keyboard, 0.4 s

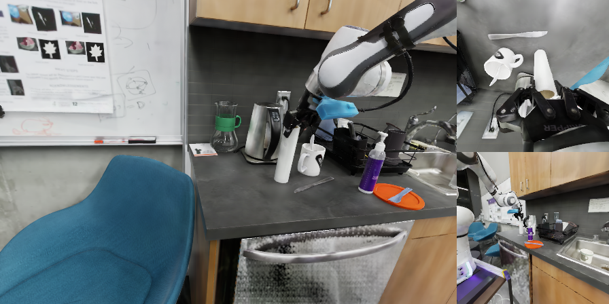R 234 228 764, -21 91 35, -87 0 -50, 52. Camera 410, 3 38 93, 100 -8 0

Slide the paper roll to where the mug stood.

> x10
